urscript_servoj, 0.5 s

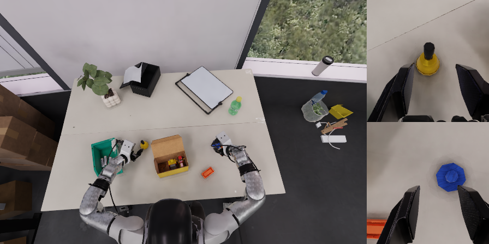R joints -74 -72 72 21 73 40 31, 366 -218 77, 44 34 -83, 55 -83 -5, 42. L joints -45 76 -47 5 -73 23 -14, 367 196 83, 66 -41 -63, -51 -86 3, 47. Camera 69 -32 1002, 43 -1 -90, -2 -100 0
servoj([-1.2871, -1.2485, 1.2556, 0.3719, 1.2711, 0.7024, 0.5357]) # right
rq_move(127) # right
servoj([-0.7933, 1.3181, -0.8198, 0.0893, -1.2783, 0.3959, -0.2407]) # left
rq_move(111) # left

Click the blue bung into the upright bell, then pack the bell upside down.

servoj([-1.2899, -1.1898, 1.2580, 0.4478, 1.2905, 0.7522, 0.4435]) # right
rq_move(128) # right
servoj([-0.6967, 1.2951, -0.7913, 0.0694, -1.2857, 0.2560, -0.1449]) # left
rq_move(109) # left
